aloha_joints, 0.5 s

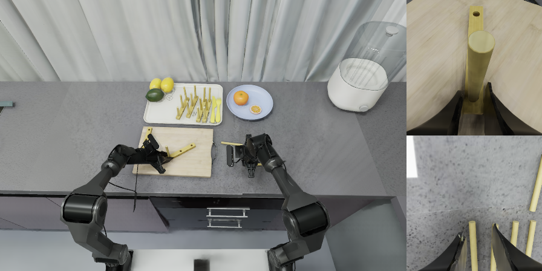R joints 18 91 -74 0 61 -71, 331 -185 68, 27 5 -96, 96 1 27, 24. L joints -5 94 -57 -62 43 95, 363 133 34, 37 -60 -71, -86 -52 -1, 18. Camera -137 -38 942, 56 2 -83, 0 -100 -3
[-0.084, 1.640, -0.986, -1.081, 0.759, 1.660, 0.18, 0.318, 1.581, -1.283, -0.006, 1.072, -1.242, 0.24]

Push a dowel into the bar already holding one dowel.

[-0.088, 1.642, -0.985, -1.074, 0.763, 1.663, 0.00, 0.198, 1.744, -1.448, 0.030, 1.287, -1.393, 0.24]
